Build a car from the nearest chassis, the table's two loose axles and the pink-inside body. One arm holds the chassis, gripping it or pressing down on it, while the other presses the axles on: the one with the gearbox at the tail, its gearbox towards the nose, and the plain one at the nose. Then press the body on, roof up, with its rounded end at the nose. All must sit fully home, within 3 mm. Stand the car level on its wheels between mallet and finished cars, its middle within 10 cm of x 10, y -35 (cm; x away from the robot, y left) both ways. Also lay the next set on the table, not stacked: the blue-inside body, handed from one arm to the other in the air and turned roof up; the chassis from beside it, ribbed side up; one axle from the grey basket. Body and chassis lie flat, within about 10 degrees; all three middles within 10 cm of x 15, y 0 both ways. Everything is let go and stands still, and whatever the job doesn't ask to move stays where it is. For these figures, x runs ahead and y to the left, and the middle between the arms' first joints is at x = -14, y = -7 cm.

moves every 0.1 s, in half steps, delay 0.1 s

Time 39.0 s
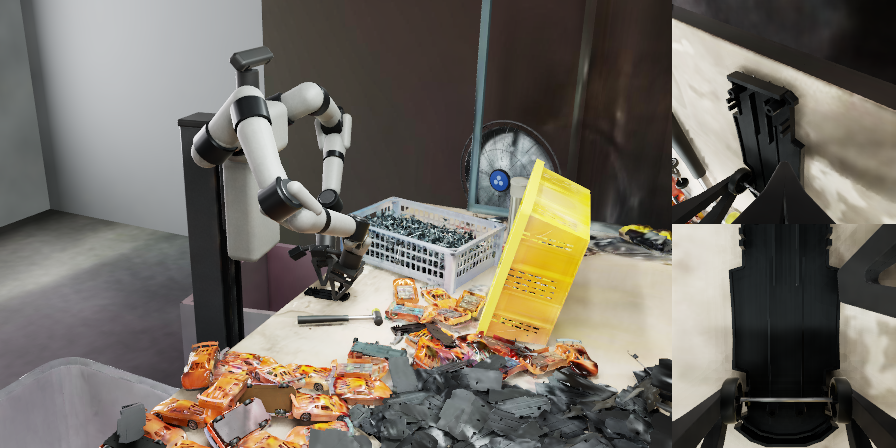C521 R505717690473596511535499594059e471625622 L494716701495577436532562572000e501618796

R500498500500500500522 L501470516
R500500500500500500516 L504468518
L505472516
R500480500 L503484510
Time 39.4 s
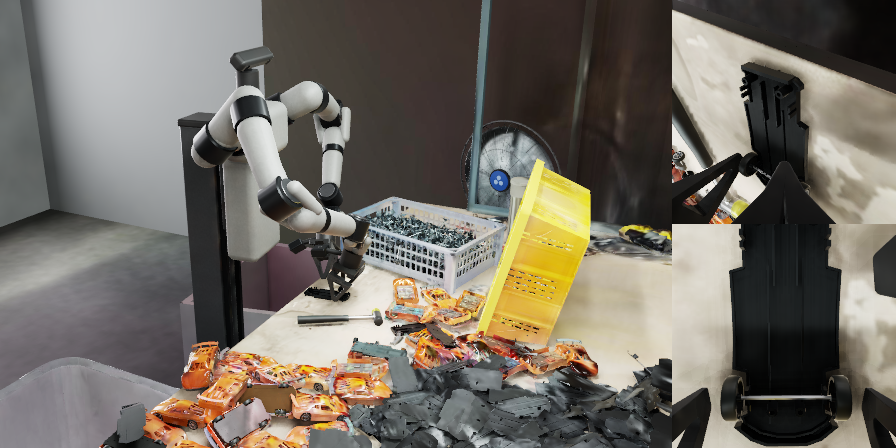C521 R505717690474596511535499594080e471625622 L494711704495577436532562572000e500613797

R501460498 L500494503
R503450492498508499500
R505456484494516498500
R509462452490534497500
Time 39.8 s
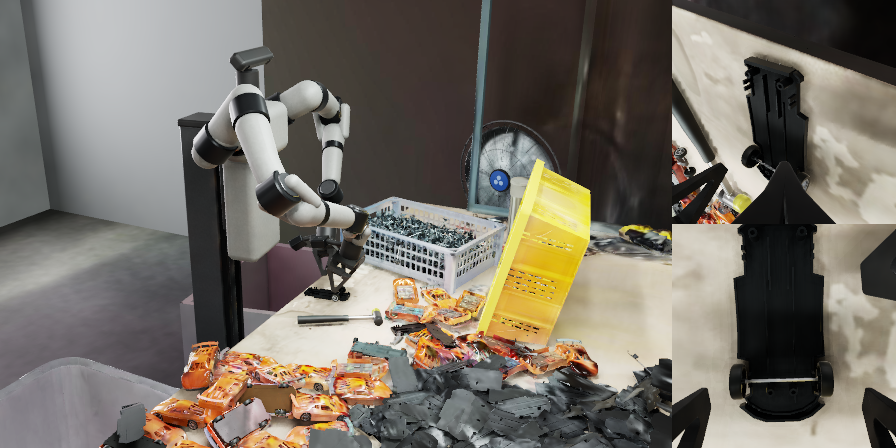C521 R505710690474596512539499592080e469620619 L494709705495577436532561572000e499611798

R515464426486548495500
R521472393482560494500 L505490494510504510500
R525476381482566494500 L510478487521508518500
R528480376483570492500 L537478465535514527500
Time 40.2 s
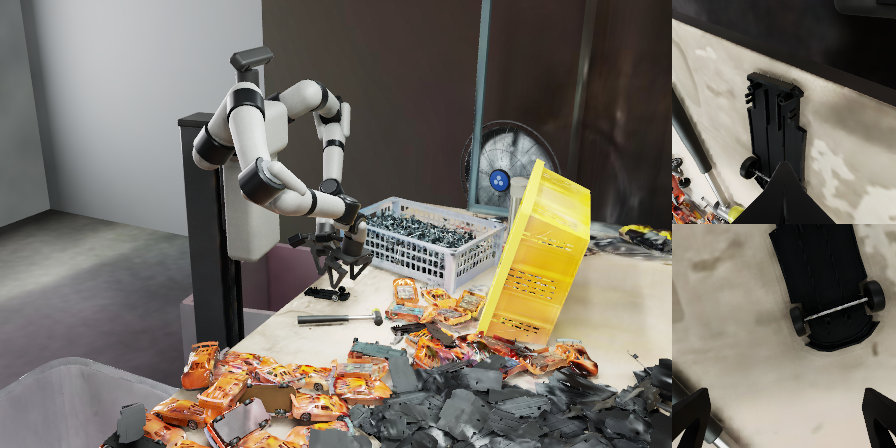C521 R508703675481598510568506573080e461611612 L492709706488580441529560575000e501611796

R530482374482568491500 L548482443543518533500
R526488376482568491500 L549496435547520538500
R527490378483568492500 L542504434547520541500
R526496379483568492500 L539516435545520539500
